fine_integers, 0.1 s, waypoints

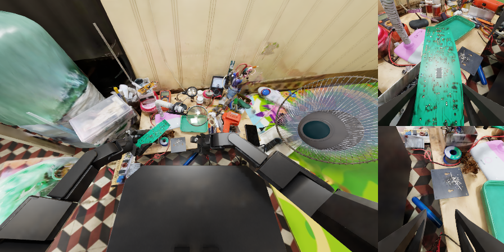R 416 3 67, 9 71 -70, 100 -4 9, 46. L 439 260 104, 56 -58 -59, -71 -70 1, 72. Base. Camera 217 23 646, 50 0 -87, 0 -100 0
41601,336,6710,-17914,-17821,-8414,4646,43908,25978,10419,23295,-9669,11782,7196,0,0,0

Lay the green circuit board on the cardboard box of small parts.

43605,-657,5710,-17914,-17821,-8414,3713,44897,28982,11419,24009,-8564,12478,5820,0,0,-2
